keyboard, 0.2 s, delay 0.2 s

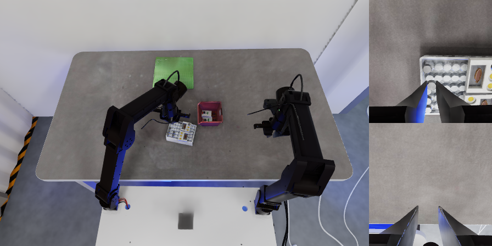R 329 819 399, 0 100 0, 100 0 -1, 24. L -79 910 517, 0 100 0, 97 0 -23, 11. Camera 968, -2 87 49, 100 2 0

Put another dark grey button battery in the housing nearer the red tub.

R> x1 L> d28 f2 s5 x5
